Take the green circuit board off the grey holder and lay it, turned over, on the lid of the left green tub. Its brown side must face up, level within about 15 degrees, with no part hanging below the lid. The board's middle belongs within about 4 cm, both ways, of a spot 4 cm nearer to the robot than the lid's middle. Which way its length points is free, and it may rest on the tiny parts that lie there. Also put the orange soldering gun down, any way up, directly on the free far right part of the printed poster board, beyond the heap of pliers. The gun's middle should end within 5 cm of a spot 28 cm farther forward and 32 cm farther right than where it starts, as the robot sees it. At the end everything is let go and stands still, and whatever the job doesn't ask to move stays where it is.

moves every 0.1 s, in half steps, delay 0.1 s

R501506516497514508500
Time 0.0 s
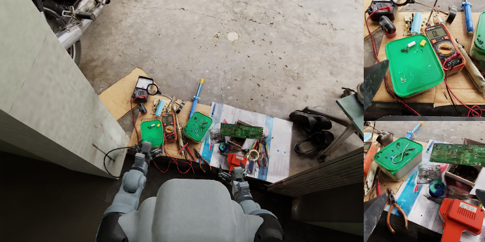C569 R558824317490557581599496514102e578755172 L456826349516563576598501479101e419772202

R503512532493526517500
R500512542494532521500
R502512542494532519500e469548537
R500512540494532521500e482546542
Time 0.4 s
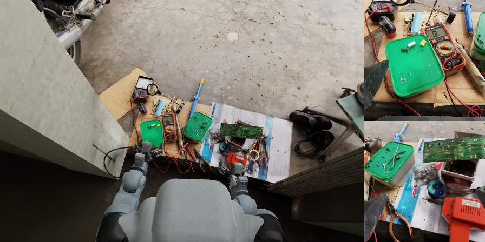C569 R559827323500561580599509494102e569761175 L456826349516563576598501479101e419772202

R496512541494530519500
R496514543494530521500
R498512542494530521500e461546552
R504512542492532519500e475544556
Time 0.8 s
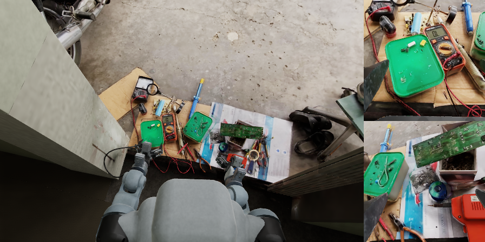C569 R560830330508565575593522471102e560770184 L456826349516563576598501479101e419772202

R498512544494530519500
R496512545494530521500
R502514540492532521500e470536563
R504512542494532519500e504536570
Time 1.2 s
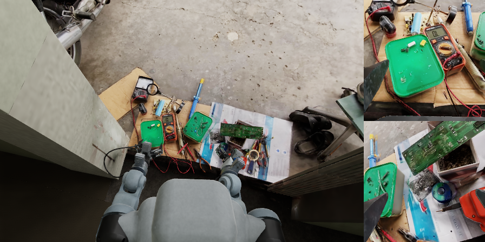C569 R560834339516572567578533447102e553778197 L456826349516563576598501479101e419772202

R500510546493530517500
R498512544494530519500
R498510544494532521500e511528577
R502512542494532519500e519526579
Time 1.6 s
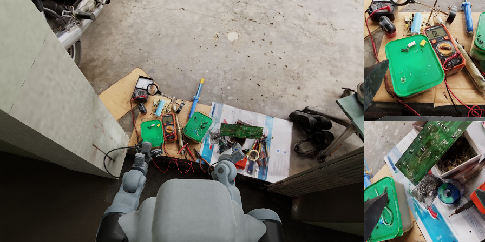C569 R560837346520578559558539428102e552784212 L456826349516563576598501479101e419772202

R502510546493530517500
R500512544494530519500
R500512544494532521500e511514581
R504514542494532519500e519510581
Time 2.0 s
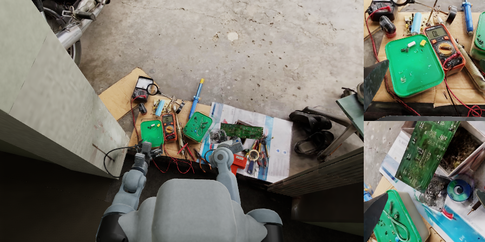C569 R560839354521584550534542416102e553787227 L456826349516563576598501479101e419772202

R504512544493530517500
R502512540493526517500
R501510534493524517500e514500563
R504508526495520512500e525498554
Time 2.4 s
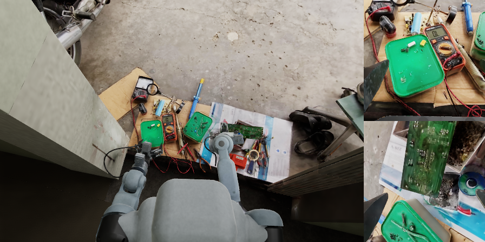C569 R560842360519588543514541410102e554788238 L456826349516563576598501479101e419772202

R504502518498510504500
R499504512498508504500
R499506512497510506500e531496531
R501506516497512508500e543496536
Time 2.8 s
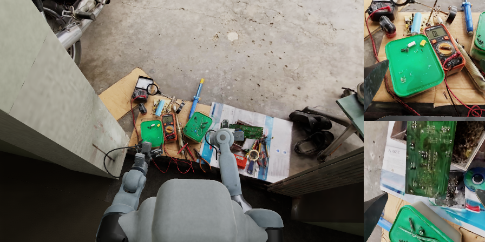C569 R560843363518590540504540408102e557788245 L456826349516563576598501479101e419772202

R508504517496510504500
R499504514497510506500
R499504512499510506500e531494527
R501502506498506502500e536494517
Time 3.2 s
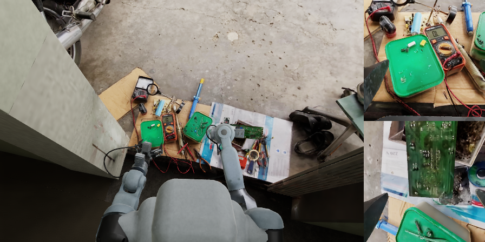C569 R560844366516591537495538408102e562787250 L456826349516563576598501479101e419772202

R506500501
hold
hold
hold
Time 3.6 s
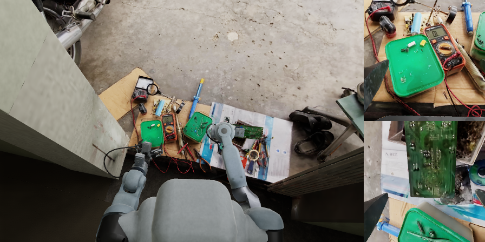C569 R561844366517592535495536407102e565786255 L456826349516563576598501479101e419772202

R505528510490502501500
R512556519482502502500
R510550517484502503500e527484556
R509544513486502503500e537482551
R515542515486502499500 Le480494506
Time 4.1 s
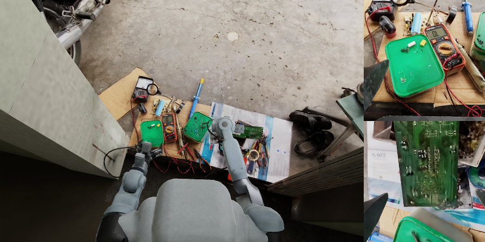C569 R563854369516596525493526404102e567784263 L456826349516563576598500480101e418772202

R509536513488502499500 Le479494508
R503524508492502501500e521484536
R498512504496500502460e526488520
R508502503500498498460
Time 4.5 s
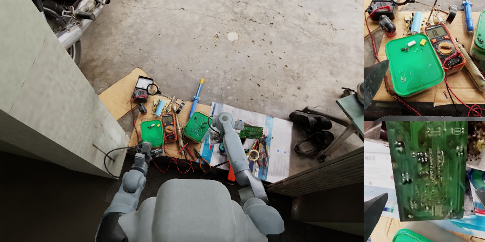C569 R564858370516597520492521403084e570781268 L456826349516563576598501480101e417771203

R500500502500500500460
R498500500500500500460
R498500500500500500460
R498500500500500500460
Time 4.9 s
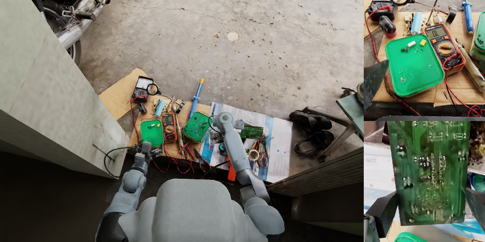C569 R564858370516597520492521403075e572781268 L456826349516563576598501479101e417771203

R496470498508498499490 L508496497499502494500
R494440497516498499490 L516492497497504486500
R492424497522498498490 L518490494497504484500
R492448499516500499490e532500475 L510492495499504492500
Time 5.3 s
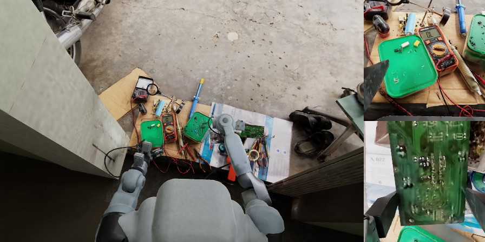C569 R563849370517594528493530405076e575782263 L459825349522562575597492477101e416771203

R483460489518490502490e542502456 L515490493497506488500e476490504
R474456480527480506490 L523488492496506478500e472488507
R461460467531476509490 L527484491496508476500
R456468462529476509490 L527486490496508476500
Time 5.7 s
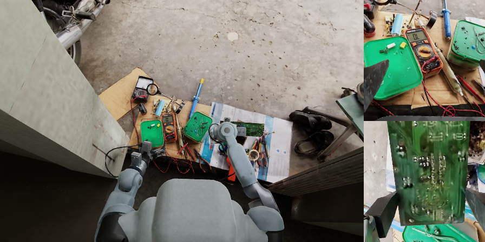C569 R557840366509587548502548412076e582783248 L465822348536559572593477472101e412770204

R458472460527474510490 L525488490494508478500
R456474460529474511490 L525490490494508478500
R458474458529474511490 L525488492496508476500e477492510
R456478454527474510490 L524488494496506476500e473490512
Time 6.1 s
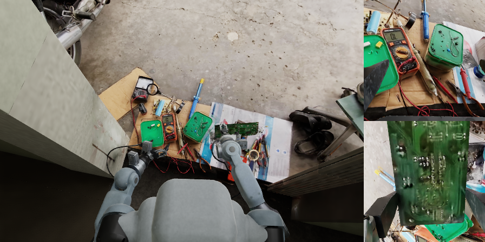C569 R549835360492575566514566426076e589781228 L470819346550554568586460468101e410769205

R458476456527476510490 L525490492494508478500
R456478454527476510490 L529488489494508476500
R458478456527474510490 L527488491496508476500
R458480454527474512490 L525488492496508476500e483496516
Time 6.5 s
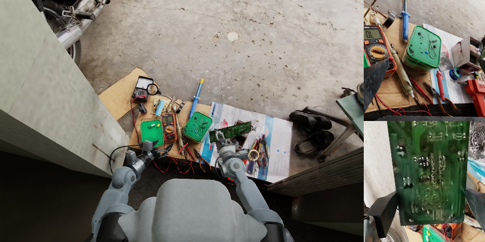C569 R539830352474558577520581445076e595775213 L477816344563546562575444465101e407768208

R460480455527476510490 L526488494494506476500e480496518
R460482453525476510490 L527490491494508478500
R458482456527474510490 L531488491496508476500
R458484456527474510490 L527488491496508476500
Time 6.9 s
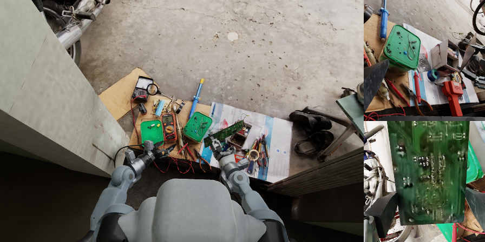C569 R530824345456539581522592468076e600770206 L483813343574536557562431463101e405769211

R458486456525476508490 L529490491494508476500e492502521
R458484456525476508490 L529490491494508476500e488502523
R456482456527474510490 L529490491496508476500
R458484458527474510490 L529490491496508476500
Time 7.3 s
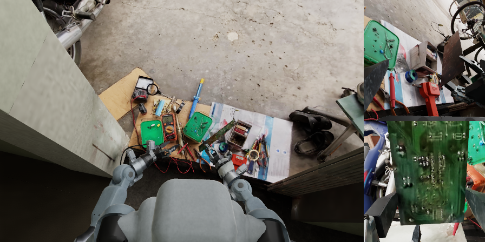C569 R522819337441521578520597488076e603767205 L489810341581525552549421462101e404770214

R460486459527474510490 L529488491494508476500
R460482459527474510490 L529488491494508476500e498508524
R458484460527476510490e494514519 L530488493494508474500e496506526
R458482462527476510490e488518523 L529490491494510476500
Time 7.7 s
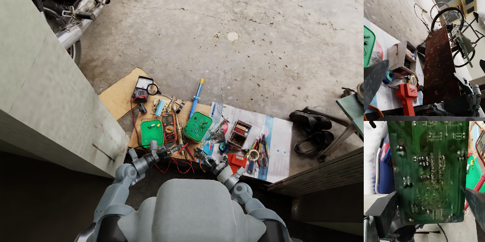C569 R512814328425499567512598515076e604768209 L496807340588510546529412463101e406772218

R461484465525478510490 L527492491496508478500
R469486473521480506490 L524492494496506482500
R474490478516484505490 L520496494497504484500e498504518
R485492489508492503490 L512496497497502490500e489498517
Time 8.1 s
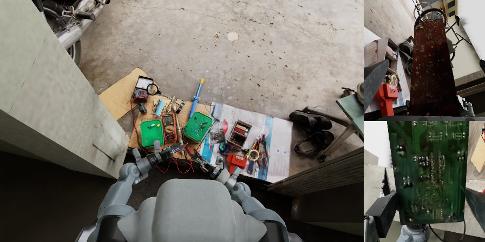C569 R507811323418487556505596529076e603771212 L500805339590500543517408464101e407773221

R487494491506494503490 L510502495497504494500
R487490487509492505490 L510498497499504494500
R487492489508492503490 L510496497497502494500
R489494491508494503490 L510496497497502492500
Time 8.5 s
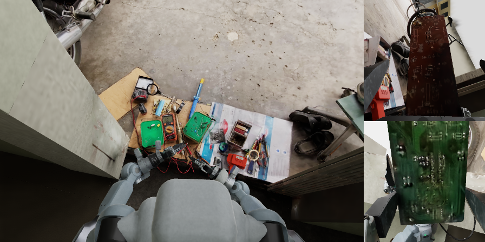C569 R504810321416483551501594534076e602772215 L502804338591497541513407465101e406774224

R489492491508494503490 L508498495499502492500e493498513
R489494491506494503490 L508500497497502494500e489498515
R489492493506494503490 L508500495498504496500
R491494495506496501490 L508498497
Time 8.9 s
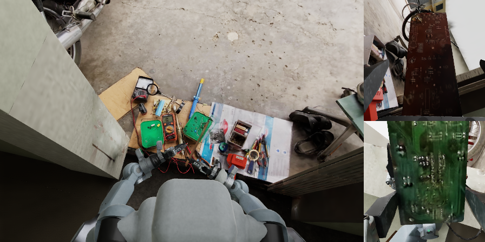C569 R502809319414479547498592538076e602773217 L504803337592493540508406465101e405774226

R496496498
hold
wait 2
L528504499
L556506499
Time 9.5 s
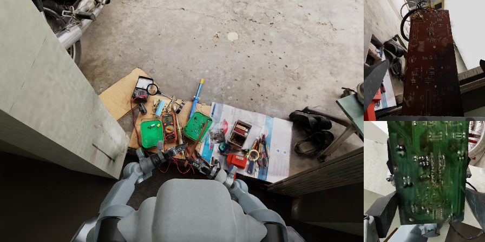C569 R502809318414478546498592540076e601773218 L506804338592493539508406466101e407775226

L560504497
L548502498502500498500
L530502501
L520502500
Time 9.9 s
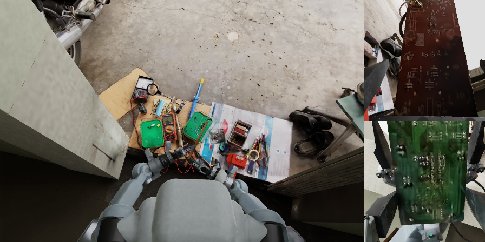C569 R502809318414478546497592540076e601773218 L516804337592492539506406465101e412778227

L508502501500500500460
L504500500500500500460
L500502500500500500460
L500500500500500500460
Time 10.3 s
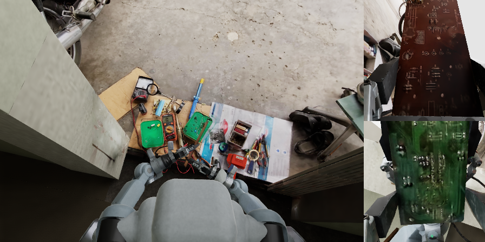C569 R502809318414478546497592540076e601773218 L517805337592492539506406465076e413778228

L500500500500500500460
L500500500500500500460
R500500500500500500527
R500500500500500500527
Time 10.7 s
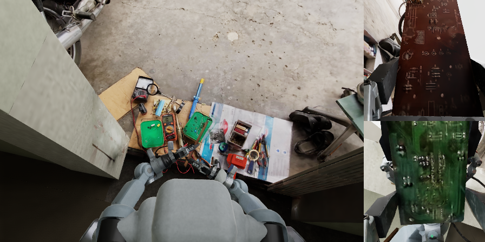C569 R502809318414478546497592540085e601773218 L517805337592492539506406465076e413778228

R500500500500500500524
R500500500500500500508
hold
hold
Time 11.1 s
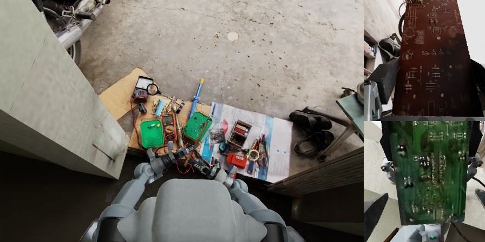C569 R501808318414478546497592540102e601773216 L517805337592492539506406465076e412778227

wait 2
R527512490498512500500 L484506505501496512490
R554522479498524500500 L471514511504492522490
R558530473498524500500 L467508511506492522490
R551532481495518484500 L463510511506492526490
R549536492489514471500 L455514514507490532490
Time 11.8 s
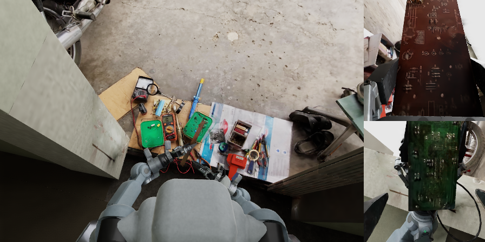C569 R511814315421482558507592538102e603769209 L511808340590506544524410464076e408775225

R552534493489512465500 L451514514507488534490
R550536493489512465500 L455512514507488534490
R548538496489512467500 L455514514507490534490
R548538498489512467500e521462468 L455514514507490534490
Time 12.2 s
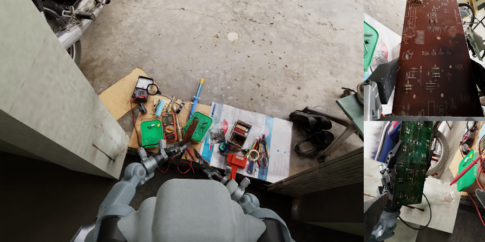C569 R522822314425507566533590529102e610760202 L500813343581526552549421463076e403771221

R548540498489512467500e517464470 L455518514507488534490
R550538497489512467500 L457516512507488534490
R548540498489512465500 L457518512507490534490
R548538500489512465500 L457518514507490534490
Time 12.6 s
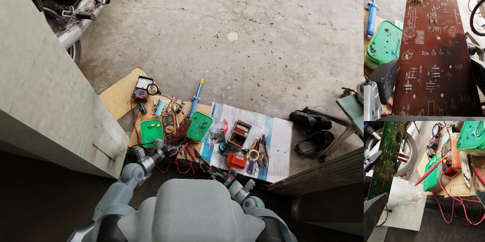C569 R532831314436530571557580518102e614754198 L490817346568543560570438465076e400768219

R544536498489512469500 L453528516507490530490
R542532498491510471500 L449534517507492528490
R528524497492508481500 L459530512504494520490
R526520500494506482500 L457534512502494518490
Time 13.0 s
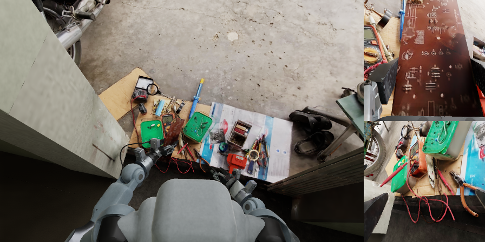C569 R541838314450548572574567507102e615751196 L480823350553553566584455468076e398767219

R530526499494508478500 L449542515502492520490
R534528499492508477500 L443548517504492522490
R532528499492508479466 L447550517504494522490
R530528497492508479466 L447552517504494522490
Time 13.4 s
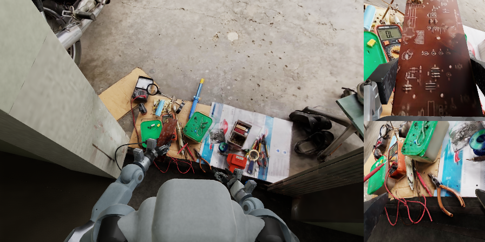C569 R547843314462557572583555500093e615751196 L471831352543558569590468471076e398767220

R530530497492508477475 L447552519504492522490
R528528499492508477492 L447554517502492522490
R528528499492508479500 L451554516502492522490
R528526499492508479500 L449552519504492522490
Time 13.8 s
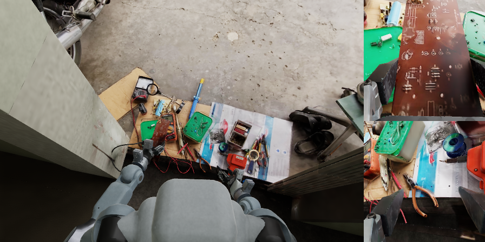C569 R554849314477567571591540492068e613753195 L460841356529562573596484476076e399769222

R530528497492508479500e476522496 L451554516504494520490
R528528499492508479500e474524496 L449556517504494520490
R532530499492508479500 L449552515504492520490
R520518500495504486500 L469534509501494512490
